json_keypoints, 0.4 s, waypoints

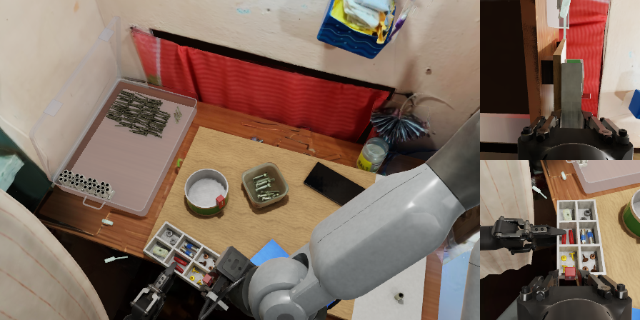R 330 39 77, 36 34 -87, 68 -74 -1, 30. L 380 101 48, 68 -74 -1, 1 0 100, 30. Camera 123 27 896, 49 -14 -86, -27 -96 0
{"right": {"points": [286.3, -2.2, 180.6, 312.7, 57.3, 76.8, 346.8, 20.3, 76.4]}, "left": {"points": [298.5, 189.4, 48.8, 380.0, 101.1, 73.0, 379.6, 101.2, 23.2]}}

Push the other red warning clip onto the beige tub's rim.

{"right": {"points": [287.9, -2.6, 179.8, 325.0, 45.5, 75.9, 338.5, 30.8, 75.8]}, "left": {"points": [298.4, 189.3, 48.7, 379.8, 101.0, 58.1, 379.7, 101.1, 38.1]}}
